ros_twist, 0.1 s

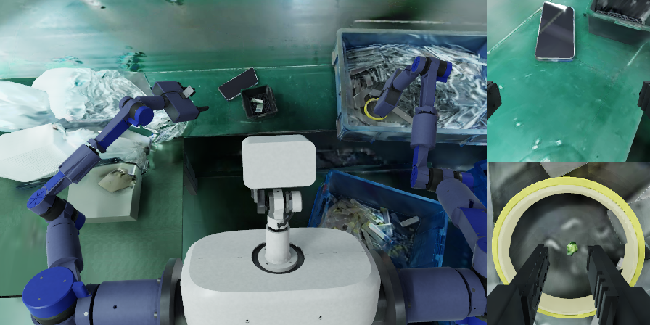R 653 -462 28, 5 8 -100, 87 -49 1, 23. L 661 203 122, 42 -64 -65, -84 -55 0, 82. Camera 14 59 1218, 35 -1 -94, -4 -100 -1

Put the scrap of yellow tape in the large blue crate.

right_twist: {linear: {x: -0.014, y: 0.011, z: 0.148}, angular: {x: 0.00, y: 0.00, z: 0.00}}
right_gripper: {position: 0.024}
left_twist: {linear: {x: 0.000, y: 0.000, z: 0.000}, angular: {x: 0.00, y: 0.00, z: 0.00}}
left_gripper: {position: 0.082}
